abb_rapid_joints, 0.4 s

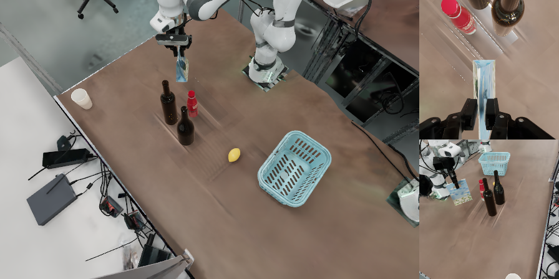R joints -7 -18 -15 -124 -5 107 -65, 423 -188 346, -1 1 -100, 72 -70 -2, 12. Camera 867 509 1268, -26 -29 -92, -74 67 0
MoveAbsJ [-6.8,-17.8,-15.1,-124.3,-5.2,106.9,-64.9], vmax, fine, tool0;
g_MoveTo 11.6;

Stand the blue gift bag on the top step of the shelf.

MoveAbsJ [3.2,-27.4,-9.3,-134.1,-4.9,107.5,-84.1], vmax, fine, tool0;
